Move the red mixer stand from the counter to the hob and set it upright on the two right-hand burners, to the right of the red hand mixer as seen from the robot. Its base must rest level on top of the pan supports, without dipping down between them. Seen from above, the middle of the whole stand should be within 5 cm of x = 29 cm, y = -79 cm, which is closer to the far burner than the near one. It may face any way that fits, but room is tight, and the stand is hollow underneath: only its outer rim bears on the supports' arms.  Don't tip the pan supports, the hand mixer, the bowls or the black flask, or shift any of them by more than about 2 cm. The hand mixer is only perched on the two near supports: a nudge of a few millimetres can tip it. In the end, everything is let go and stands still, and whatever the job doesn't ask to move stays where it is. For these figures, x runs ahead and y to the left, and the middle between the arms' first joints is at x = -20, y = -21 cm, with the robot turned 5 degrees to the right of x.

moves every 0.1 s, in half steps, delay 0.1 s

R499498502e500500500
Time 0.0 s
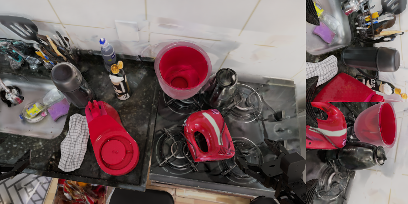C570 R580691285480557579597498526095e534684185 L387693287533557575591502459095e376654155

R495496514501498498500e502500501
R487490528505496495500e505500503
R476484543508494492500e507498504
R468480554510492489500e510498506
R458478562509490487500e512498507
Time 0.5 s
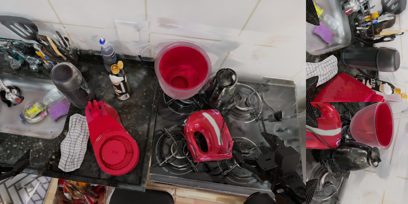C570 R577689292481555581596493527095e535684185 L387693287533557575591502459095e376654155

R446472570511488487500e515496509
R431466578515486488500e517496508
R419466579518486489500e517496508
R406464578518486489500e517496508
R393464573518484491500e519494510
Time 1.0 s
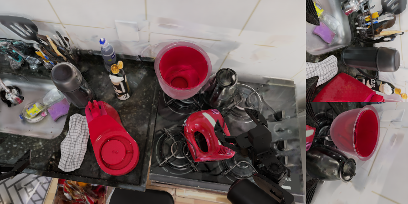C570 R562682311479546586592479534095e539683187 L387693287533557575591502459095e376654155

R379462566519484493500e519494510
R372466557519484495500e519494510
R361466546518484497500e520494507
R356472533517486502500e520492507
R350476518516486504500e520492505
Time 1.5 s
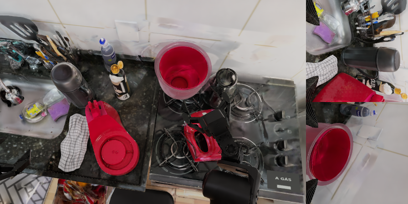C570 R530673326470531590587469539095e543682189 L387693287533557575591502459095e376654155

R352486503512486505500e520492505
R352490488510486508500e520492505
R360498476507488511500e519492503
R368506461501492512500e519490501
R378512453499494513500e519490501
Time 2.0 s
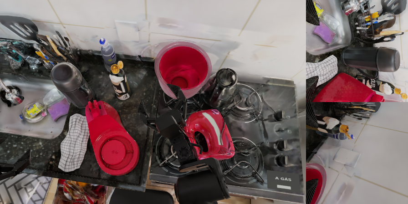C570 R495670325461520590586472543095e548680190 L387693287533557575591502459095e376654155

R387518444497492513500e518490499
R401526437493494512500e518490499
R414528431488498511500e518490499
R426532428488498509500e516490498
R436534428488498509500e517490496
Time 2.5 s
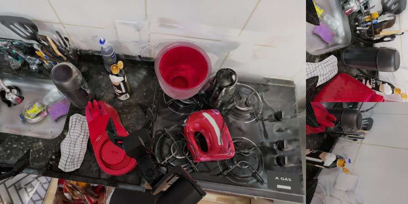C570 R470675310458520588588485545095e552678190 L387693287533557575591502459095e376654155

R449538429485500508500e515490496
R457536430485500504500e514490498
R467532436485500504500e512492499
R475530442486500503500e512492497
R483526451488502501500e510492498
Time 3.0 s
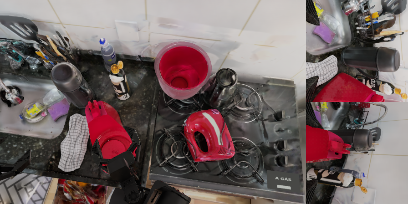C570 R460685293458529586589496545095e556675189 L387693287533557575591502459095e376654155

R487522458490500501500e508494498
R491512471494500501500e506496499
R496508483e504498499
R496504491e502500500
hold
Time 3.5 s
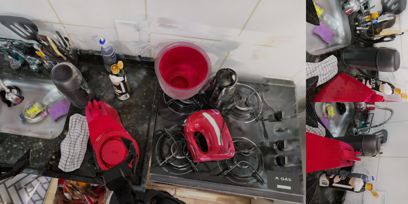C570 R457689286459534584590500544095e557674189 L387693287533557575591502459095e376654155

hold
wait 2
R494504508e498504515
R477516533499498502500e490510548
R459528564e482514589
R453530590e477510619
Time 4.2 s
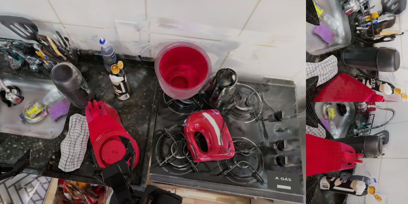C570 R454692289458535584589502545095e556675194 L387693287533557575591502459095e376654155

R455522598e477498628
R466512593505500497500e482486614
R482504567505500495500e487486578
R491496531e494492534
R496496509
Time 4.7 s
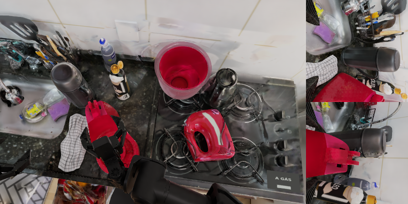C570 R447697308458535584590500544095e552675218 L387693287533557575591502459095e376654155

hold
hold
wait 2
R498500499498500500460
R500500500500500500460
R500498502500500502460
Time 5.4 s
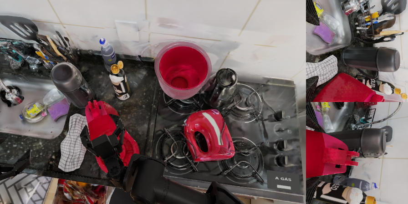C570 R446698309458535584590500545089e552674219 L387693287533557575591502459095e376654155

R500498502500500502460
R500498500500500500460
R500498500500500500460
R502480500
R501462498
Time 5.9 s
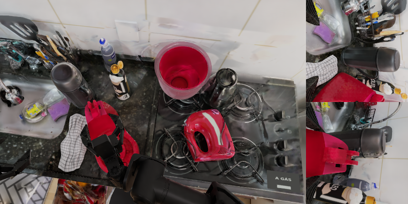C570 R446697308458535584589500545087e552674220 L387693287533557575591502459095e376654155

R500428492
R500406484
R496396478
R496398476
R497434486
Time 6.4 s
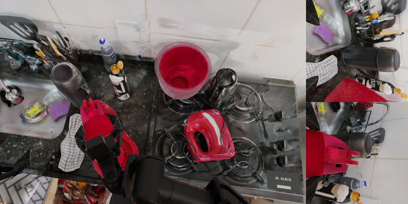C570 R447681303459537583590500544087e552673223 L387693287533557575591502459095e376654155

R498468500
R500494502
R500494502
R500494502
R500494502
R498496500
hold
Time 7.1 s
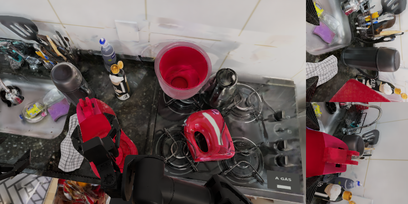C570 R446675303458535584589500545087e552672225 L387693287533557575591502459095e376654155

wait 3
R515468500502502500490
R531438498
R543408506504504501490
R550402508502506500490
R556396510504506501490
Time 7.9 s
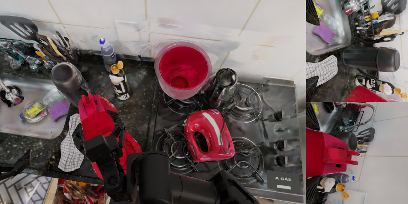C570 R453663302460536584590500543087e554668229 L387693287533557575591502459095e376654155

R563394513504506501490
R579410519504506499490
R589416525506506499490
R604438529504508499490
R609452532504508499490
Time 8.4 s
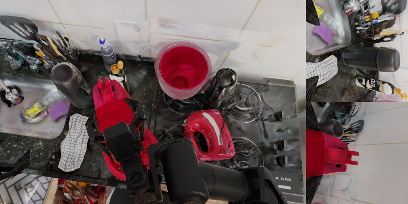C570 R470641304462535585591500541087e565655233 L387693287533557575591502459095e376654155

R620474533501510498490
R620486533500510498490
R624494534498510499490
R624496532498510499490
R628502531497512497490
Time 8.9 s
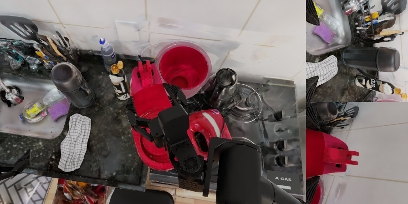C570 R497634311465533587593500537087e582641213 L387693287533557575591502459095e376654155

R625506528495510497490e524460417
R623508528496508499490e510488433
R623510528496510499490
R620510525496510501490
R618504524499508502490
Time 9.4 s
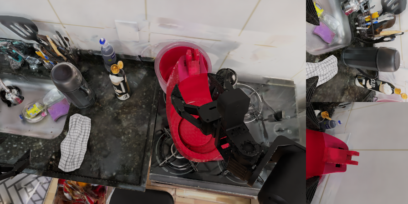C570 R526633318471536589595498532087e587636197 L387693287533557575591502459095e376654155

R618502526499508504490
R618504526499508502490
R618504524499508502490
R615504522499506502490
R615504522500506500490
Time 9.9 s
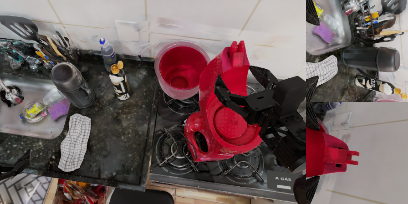C570 R555634324474536590596499528087e586639193 L387693287533557575591502459095e376654155

R616502524500508500490
R615504522498508500490
R615504522498506500490
R613508523498506500490
R616508524498506500490e509466518
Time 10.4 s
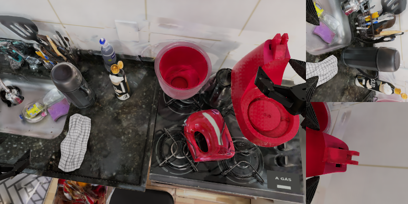C570 R584635330478536591597500524087e587633193 L387693287533557575591502459095e376654155

R607526524e507474521
R601536524502506500490
R568572516
R538596513
R509610510
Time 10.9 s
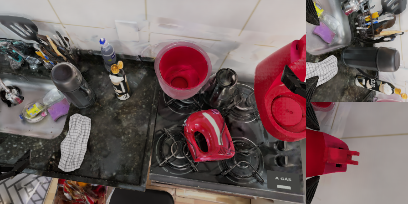C570 R606647336482536592598498520088e588631197 L387693287533557575591502459095e376654155

R502608508
R495592505
R495586503
R495568503
R495560503
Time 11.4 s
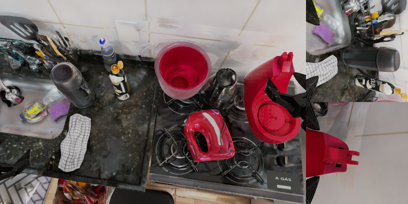C570 R606671338481536591598499520088e585641199 L387693287533557575591502459095e376654155

R497540503
R497530503
R500514502
hold
R502496500
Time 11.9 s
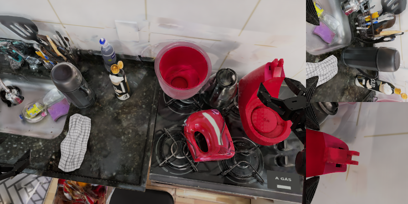C570 R604680338481537591598500520088e583646200 L387693287533557575591502459095e376654155

R502496500
R504496499
R504496499
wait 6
R498504500
R496508501
R496510499
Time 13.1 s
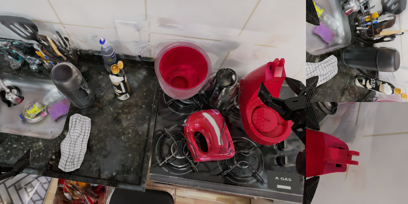C570 R605679338481536591598499520088e583646200 L387693287533557575591502459095e376654155

R495514497498500499490
R494514500
R492512500
R492512500
R492514500498500500490
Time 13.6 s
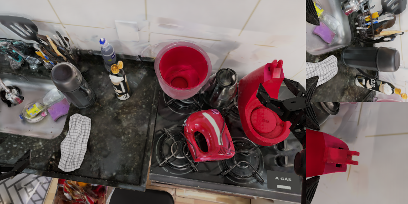C570 R604681338482537591598499520088e582646200 L387693287533557575591502459095e376654155

R492514500
R494514500
R496514499
R496516499
R496514499
